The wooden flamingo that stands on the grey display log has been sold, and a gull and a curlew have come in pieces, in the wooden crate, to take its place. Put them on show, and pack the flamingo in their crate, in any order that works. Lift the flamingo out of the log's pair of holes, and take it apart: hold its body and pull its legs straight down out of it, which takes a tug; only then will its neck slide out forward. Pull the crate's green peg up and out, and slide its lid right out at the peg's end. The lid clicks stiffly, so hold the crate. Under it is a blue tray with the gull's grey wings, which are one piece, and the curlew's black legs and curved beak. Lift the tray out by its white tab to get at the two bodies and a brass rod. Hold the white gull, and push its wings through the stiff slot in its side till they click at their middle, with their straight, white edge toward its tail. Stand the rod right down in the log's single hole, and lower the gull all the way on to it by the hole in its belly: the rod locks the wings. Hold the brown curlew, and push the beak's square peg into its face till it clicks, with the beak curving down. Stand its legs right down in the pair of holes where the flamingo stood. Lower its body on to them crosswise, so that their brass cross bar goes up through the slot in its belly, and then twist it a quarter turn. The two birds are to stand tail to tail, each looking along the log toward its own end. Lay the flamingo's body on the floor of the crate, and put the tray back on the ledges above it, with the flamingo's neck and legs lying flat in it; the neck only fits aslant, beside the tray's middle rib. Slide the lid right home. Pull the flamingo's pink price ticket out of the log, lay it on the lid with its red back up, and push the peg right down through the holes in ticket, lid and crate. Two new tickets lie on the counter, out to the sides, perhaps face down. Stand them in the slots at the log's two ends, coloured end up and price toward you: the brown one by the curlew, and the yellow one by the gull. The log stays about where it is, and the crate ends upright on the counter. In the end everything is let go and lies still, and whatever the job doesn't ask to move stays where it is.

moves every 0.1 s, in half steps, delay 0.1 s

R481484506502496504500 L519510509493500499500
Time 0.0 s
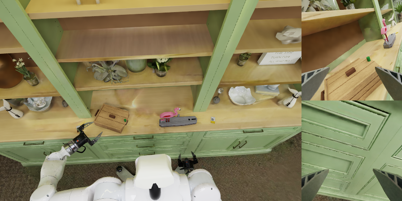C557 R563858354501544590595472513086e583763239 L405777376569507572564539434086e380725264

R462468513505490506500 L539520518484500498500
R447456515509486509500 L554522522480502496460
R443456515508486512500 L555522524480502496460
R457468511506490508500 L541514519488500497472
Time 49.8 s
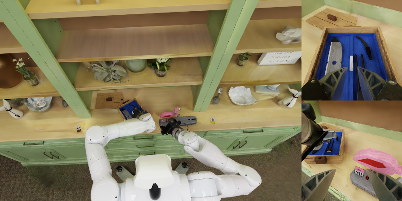C557 R517782386456556570585500553061e613743287 L462801414462571559584500554019e424720335

L481524522
L487524515
L493516510
L495510504e506486504
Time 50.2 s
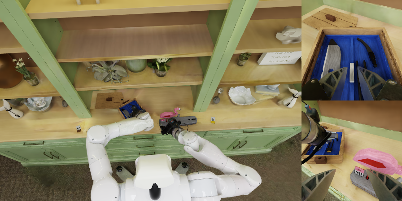C557 R517782386456556570585500553061e613743287 L459805418461571559584500554019e425720335

L498504501502500499480e504482505
L498498501502500499480
L499500498500500500493
L500500500498500501494
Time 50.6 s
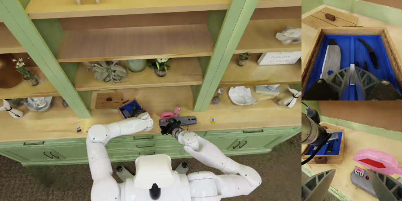C557 R517782386456556570585500553061e613743287 L458805418462570560584500555007e426718336

L500502500498500501493
hold
hold
hold
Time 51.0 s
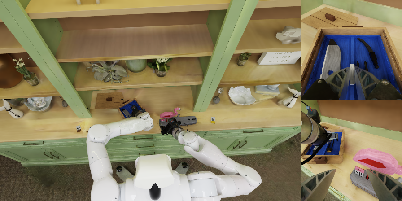C557 R517782386456556570585500553061e613743287 L458805419461570559584500555007e426718336

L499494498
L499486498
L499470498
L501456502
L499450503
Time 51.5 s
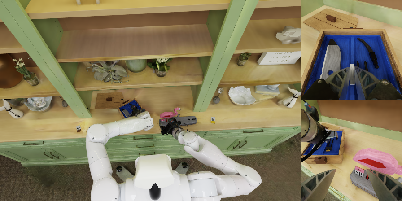C557 R517782386456556570585500553061e613743287 L458801418461571559584501555002e426715336

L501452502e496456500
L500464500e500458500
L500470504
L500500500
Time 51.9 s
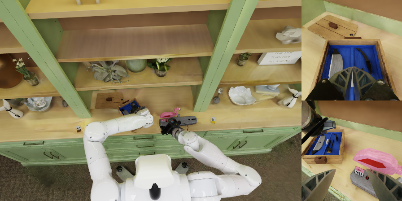C557 R517782386456556570585500553061e613743287 L458793418461571559584500555000e425710335

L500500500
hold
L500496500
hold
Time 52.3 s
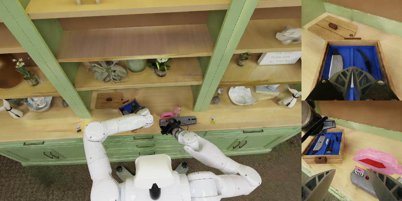C557 R517782386456556570585500553061e613743287 L458794418461571559584500555000e425709335

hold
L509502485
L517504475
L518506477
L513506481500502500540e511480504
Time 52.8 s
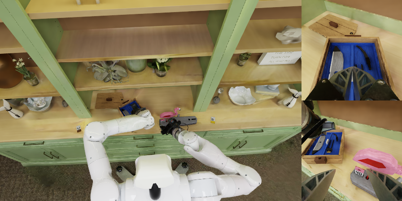C557 R517782386456556570585500553061e613743287 L461794415461571559584500555000e426708336

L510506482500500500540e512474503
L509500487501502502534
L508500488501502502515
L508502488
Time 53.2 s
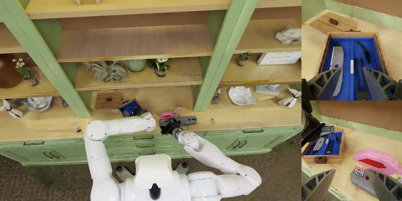C557 R517782386456556570585500553061e613743287 L462795412462571559584500554042e427706336

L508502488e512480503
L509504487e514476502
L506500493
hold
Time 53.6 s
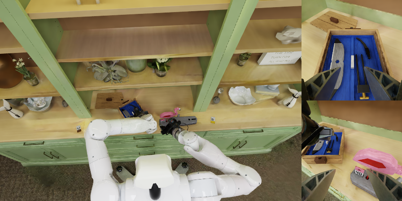C557 R517782386456556570585500553061e613743287 L464796409461571559584500554044e429703336

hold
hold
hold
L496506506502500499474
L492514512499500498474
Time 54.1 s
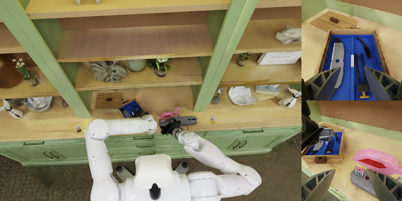C557 R517782386456556570585500553061e613743287 L464796409461570560584500554039e430703337

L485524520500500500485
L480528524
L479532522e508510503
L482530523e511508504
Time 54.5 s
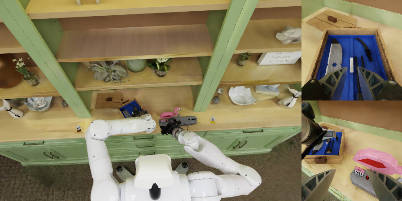C557 R517782386456556570585500553061e613743287 L462800413462570560584499554019e430706337

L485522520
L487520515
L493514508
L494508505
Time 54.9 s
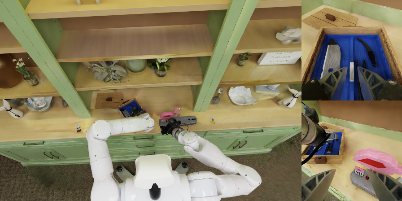C557 R517782386456556570585500553061e613743287 L459804417462570560584500554019e431708337

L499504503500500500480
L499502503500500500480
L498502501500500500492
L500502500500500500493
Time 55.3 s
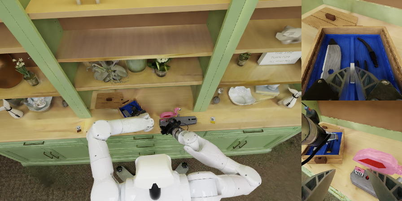C557 R517782386456556570585500553061e613743287 L459805417462570560584500554007e431708337

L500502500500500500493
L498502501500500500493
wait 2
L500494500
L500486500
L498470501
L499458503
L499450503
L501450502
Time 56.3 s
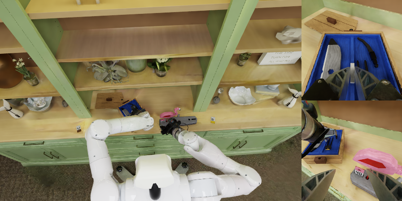C557 R517782386456556570585500553061e613743287 L459800417462570560584500554007e430705337

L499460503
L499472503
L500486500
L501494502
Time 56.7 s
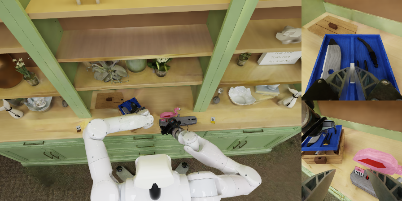C557 R517782386456556570585500553061e613743287 L459793417462570560584500554007e428701336

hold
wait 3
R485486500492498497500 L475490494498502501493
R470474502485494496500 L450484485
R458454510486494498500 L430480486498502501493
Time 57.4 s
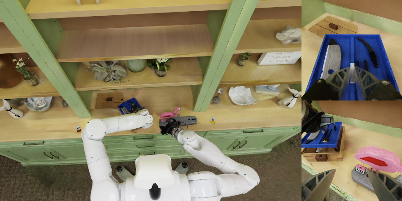C557 R514780385456562565584502555061e610745292 L454791416462571560585500553007e424699334

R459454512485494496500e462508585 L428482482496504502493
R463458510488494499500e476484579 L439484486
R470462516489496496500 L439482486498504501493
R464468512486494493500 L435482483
